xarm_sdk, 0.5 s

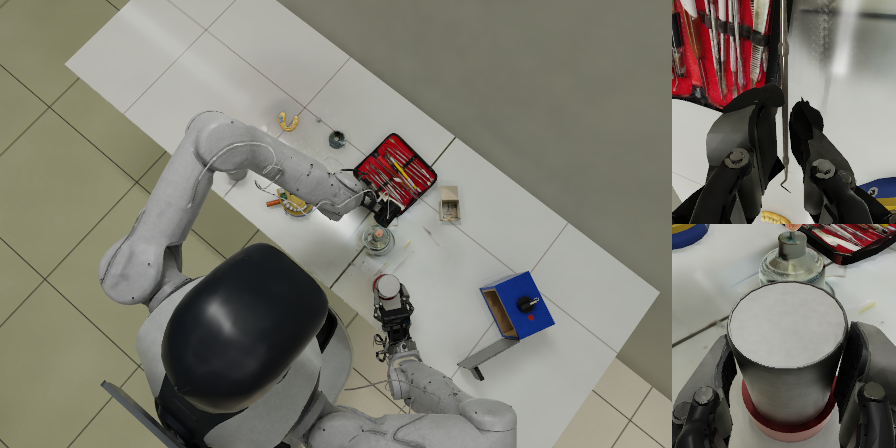R 318 -159 75, 63 76 -13, 77 -64 -2, 64. L 479 59 79, 39 -7 -92, -92 -1 -39, 4. Camera 172 -92 1348, 15 12 -98, 64 -77 0
right.set_servo_cartesian([318.4, -159.1, 75.4, -173.4, -82.4, 43.7])
right.set_gripper_position(452)
left.set_servo_cartesian([479.2, 58.7, 79.3, -157.0, -4.0, -90.8])
left.set_gripper_position(30)

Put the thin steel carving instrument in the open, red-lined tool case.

right.set_servo_cartesian([317.0, -159.3, 73.6, -172.9, -81.8, 43.1])
right.set_gripper_position(168)
left.set_servo_cartesian([554.1, 36.9, 38.6, -147.4, -3.4, -99.6])
left.set_gripper_position(0)
